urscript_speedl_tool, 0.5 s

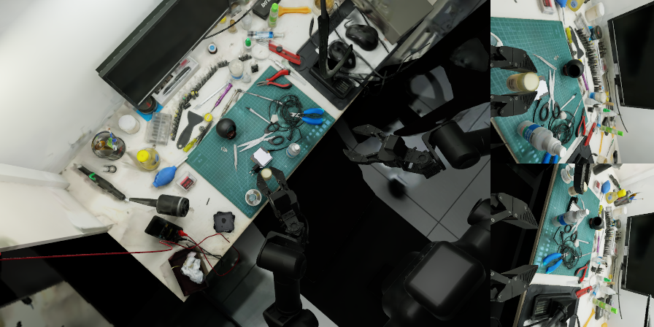R 343 1299 208, -67 66 33, 44 0 90, 69. L 74 1338 106, -35 62 70, 89 0 45, 35. Camera 1434, 0 99 10, 100 0 0

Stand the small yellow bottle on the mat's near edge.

speedl(in_tool([0.000, 0.000, 0.000, 0.00, 0.00, 0.00]), a=5) # right
rq_move(90) # right
speedl(in_tool([-0.041, 0.037, 0.021, -0.04, 0.00, 0.03]), a=5) # left
rq_move(254) # left
